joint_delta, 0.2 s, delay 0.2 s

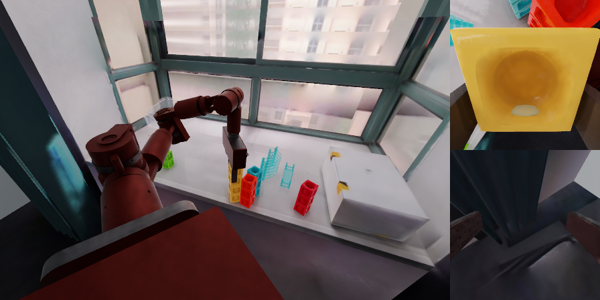R joints 113 -77 -85 -78 17 53 -9, 613 -404 -99, 76 1 -65, 1 -100 0, 94. L joints -2 30 -19 -113 -99 108 -36, 375 480 128, 1 0 -100, -33 -94 0, 44. Torso joints 480. Base. Head 58 33. Camera 78 45 589, 43 71 -55, 86 -52 0

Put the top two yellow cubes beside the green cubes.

L470501488511472531501491 B500500500 E499500
